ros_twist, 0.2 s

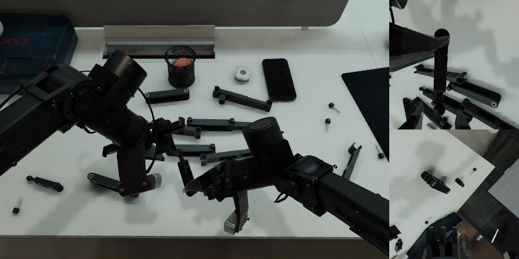R 232 12 148, -2 85 -52, -60 40 69, 21. L 265 62 209, 3 -51 -86, -6 86 -51, 28. Camera 11 -12 724, 52 4 -85, 6 -100 -1

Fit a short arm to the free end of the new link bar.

right_twist: {linear: {x: -0.001, y: -0.002, z: -0.001}, angular: {x: 0.00, y: 0.00, z: 0.00}}
right_gripper: {position: 0.000}
left_twist: {linear: {x: -0.001, y: -0.003, z: -0.002}, angular: {x: 0.01, y: 0.00, z: 0.00}}
left_gripper: {position: 0.028}
